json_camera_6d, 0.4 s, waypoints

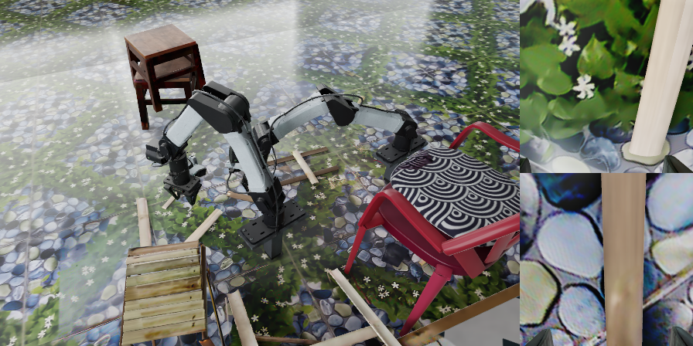R -27 52 1345, -16 68 71, 29 -66 70, 53. L -249 86 1248, 0 74 67, 89 30 -33, 57. Camera 1049, -1 -72 -70
{"right": {"position": [-0.027, 0.052, 1.345], "rotation": [-0.942, -0.323, 0.092, 0.293, -0.656, 0.696], "gripper": 0.053}, "left": {"position": [-0.249, 0.086, 1.248], "rotation": [0.447, -0.602, 0.662, 0.895, 0.301, -0.330], "gripper": 0.057}}

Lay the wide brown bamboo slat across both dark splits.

{"right": {"position": [-0.028, 0.060, 1.361], "rotation": [-0.943, -0.319, 0.092, 0.293, -0.672, 0.680], "gripper": 0.053}, "left": {"position": [-0.244, 0.083, 1.249], "rotation": [0.463, -0.614, 0.639, 0.886, 0.306, -0.347], "gripper": 0.058}}
